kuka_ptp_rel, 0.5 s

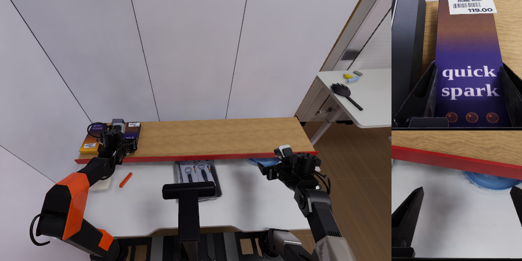R joints -10 59 -52 26 16 -10, 245 -321 205, 81 12 -57, 15 -99 1, 92. L joints -11 91 -58 -7 8 -4, 422 278 177, 86 -3 -50, -3 -100 0, 59. Camera -106 -14 840, 64 -2 -77, -5 -100 -1

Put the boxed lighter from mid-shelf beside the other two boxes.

R: GRIP(93.0)
L: PTP_REL {A1 -0.28, A2 0.10, A3 0.75, A4 -0.98, A5 0.10, A6 0.15}
L: GRIP(73.4)
